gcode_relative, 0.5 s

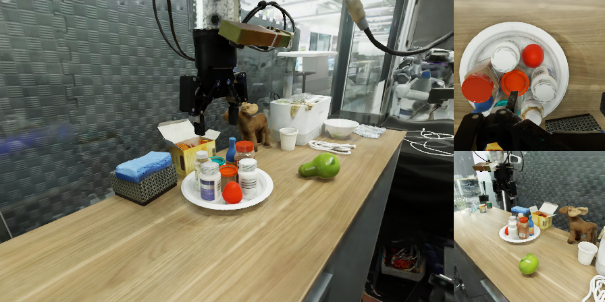R 606 130 169, 0 2 -100, -1 100 2, 83. Camera 299 432 298, 64 -68 -37, -73 -68 -3

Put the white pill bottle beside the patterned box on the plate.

G91 G1 X0.7 Y0.0 Z0.0
